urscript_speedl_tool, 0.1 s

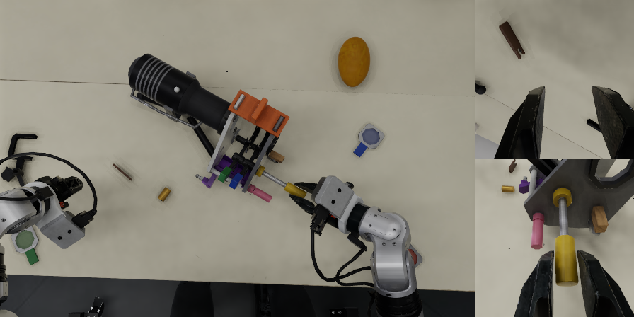R 105 734 128, -75 48 45, 51 -2 86, 16. L -305 758 137, 9 93 35, -83 27 -49, 36. Camera 840, 0 97 25, 100 0 0

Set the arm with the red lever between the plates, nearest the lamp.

speedl(in_tool([0.000, 0.000, 0.000, 0.00, 0.00, 0.00]), a=5) # right
rq_move(255) # right
speedl(in_tool([-0.056, 0.117, 0.016, -0.32, -0.25, 0.16]), a=5) # left
rq_move(140) # left
